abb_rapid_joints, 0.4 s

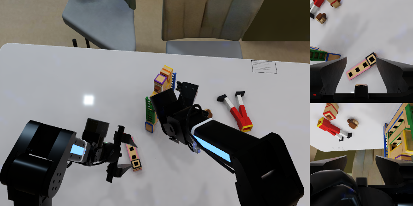R joints 29 109 68 -19 38 38, 431 -134 233, 59 -33 -73, 40 91 -9, 58. L joints -17 121 51 8 35 -92, 340 42 115, 17 -62 -77, -88 25 -40, 58. Camera 6 -11 1023, 50 -2 -86, -4 -100 1
T_ROB_R: MoveAbsJ [29.4,108.6,68.4,-18.8,38.3,38.0], vmax, fine, tool0;
T_ROB_R: g_MoveTo 58.5;
T_ROB_L: MoveAbsJ [-17.4,121.1,50.5,8.5,34.7,-91.9], vmax, fine, tool0;
T_ROB_L: g_MoveTo 58.0;

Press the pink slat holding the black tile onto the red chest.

T_ROB_R: MoveAbsJ [11.9,102.8,44.2,11.5,16.7,13.3], vmax, fine, tool0;
T_ROB_R: g_MoveTo 59.4;
T_ROB_L: MoveAbsJ [-22.6,126.2,68.5,-16.8,17.3,-66.6], vmax, fine, tool0;
T_ROB_L: g_MoveTo 59.4;
